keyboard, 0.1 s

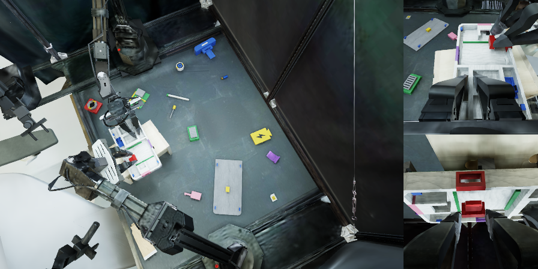R -234 860 187, 51 82 27, -49 1 87, 23. L -230 875 279, 40 58 -71, -87 0 -49, 7. Camera 1037, 0 95 30, 100 0 0

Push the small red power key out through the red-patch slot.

R> a1 f3 s1 x23 L> x7
